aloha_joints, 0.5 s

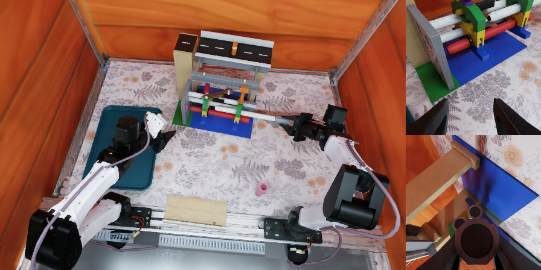R joints -11 85 49 -13 -49 85, 376 -261 142, 58 64 -50, -71 10 -70, 28. L joints -14 53 27 -2 25 13, 285 160 170, 67 -61 -43, -67 -74 0, 42. Camera -135 19 940, 47 2 -88, 8 -100 2
[-0.246, 0.922, 0.470, -0.032, 0.440, 0.224, 0.46, -0.194, 1.485, 0.856, -0.227, -0.850, 1.477, 0.31]

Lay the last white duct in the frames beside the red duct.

[-0.246, 0.922, 0.470, -0.032, 0.440, 0.224, 0.47, -0.141, 1.476, 0.838, -0.158, -0.810, 1.535, 0.00]
